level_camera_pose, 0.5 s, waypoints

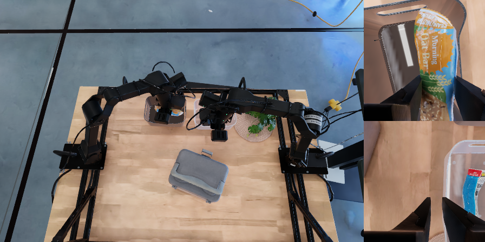R 123 898 366, -20 98 4, 0 -4 100, 10. L -71 952 454, 9 99 -5, -20 -3 -98, 29. Camera 1066, -1 92 39, 100 1 0
R531725342480598504500496600010 L482738363509599495480497402029

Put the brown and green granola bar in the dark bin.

R527719326469595503487493599000 L479745368505600496479497402022
